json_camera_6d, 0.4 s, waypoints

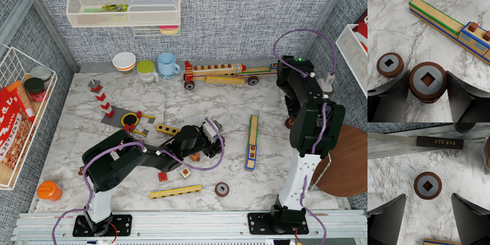R 462 -53 897, 73 42 54, -11 85 -52, 70. L 140 70 885, 86 -27 44, 48 73 -48, 52. Camera 859, -2 -54 -84
{"right": {"position": [0.462, -0.053, 0.897], "rotation": [0.676, -0.320, -0.664, -0.109, 0.847, -0.520], "gripper": 0.070}, "left": {"position": [0.140, 0.070, 0.885], "rotation": [0.196, -0.623, -0.757, 0.479, 0.734, -0.481], "gripper": 0.052}}

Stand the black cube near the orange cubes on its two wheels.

{"right": {"position": [0.462, -0.053, 0.897], "rotation": [0.675, -0.320, -0.664, -0.109, 0.847, -0.520], "gripper": 0.070}, "left": {"position": [0.137, 0.056, 0.862], "rotation": [0.209, -0.725, -0.656, 0.507, 0.654, -0.562], "gripper": 0.011}}
